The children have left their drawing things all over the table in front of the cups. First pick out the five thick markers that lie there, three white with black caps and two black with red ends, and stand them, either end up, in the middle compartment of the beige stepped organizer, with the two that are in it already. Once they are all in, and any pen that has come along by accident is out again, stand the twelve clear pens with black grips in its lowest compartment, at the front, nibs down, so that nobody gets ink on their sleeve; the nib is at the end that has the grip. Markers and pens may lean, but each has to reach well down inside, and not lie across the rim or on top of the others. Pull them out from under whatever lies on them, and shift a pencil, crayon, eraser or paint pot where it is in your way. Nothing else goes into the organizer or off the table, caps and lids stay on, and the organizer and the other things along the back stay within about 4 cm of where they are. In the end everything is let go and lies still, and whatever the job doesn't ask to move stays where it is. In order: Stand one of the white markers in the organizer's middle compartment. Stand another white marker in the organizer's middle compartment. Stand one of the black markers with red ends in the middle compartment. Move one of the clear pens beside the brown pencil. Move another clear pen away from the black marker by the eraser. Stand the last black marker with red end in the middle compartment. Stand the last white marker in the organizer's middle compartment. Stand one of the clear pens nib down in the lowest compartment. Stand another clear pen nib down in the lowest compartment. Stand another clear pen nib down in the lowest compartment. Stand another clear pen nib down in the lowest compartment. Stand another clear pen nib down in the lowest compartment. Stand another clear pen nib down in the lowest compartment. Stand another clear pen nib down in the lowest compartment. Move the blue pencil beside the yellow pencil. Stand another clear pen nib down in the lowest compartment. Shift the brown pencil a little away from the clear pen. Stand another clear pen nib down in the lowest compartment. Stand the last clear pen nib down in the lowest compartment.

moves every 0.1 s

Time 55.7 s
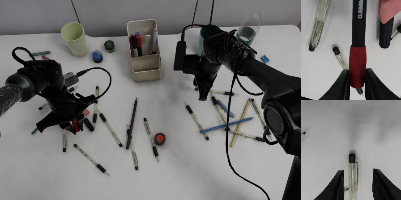C567 R537695352497600509514492599025 L448690314516595471584502554015

L506485495499490477490
L505486493499489478490
L506485495500488478490
L506484495502487478490
L506483496503487478490
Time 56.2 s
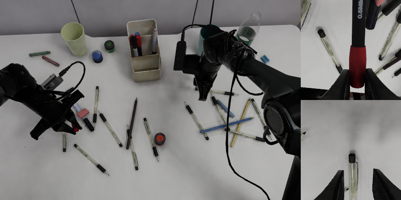C567 R537695352497600509514492599025 L449686312546586478571479567015

L505483497504486479490
L506482498505485480490
L506482499506485481490
L506482500507484481490
L506483501507484483490
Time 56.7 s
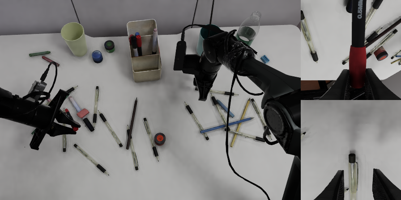C567 R537695352497600509514492599025 L450680311569572496547459578015

L505483501507485484490
L504488501505490489490
L503492501504495494490
L503494501502498497490
L503495500
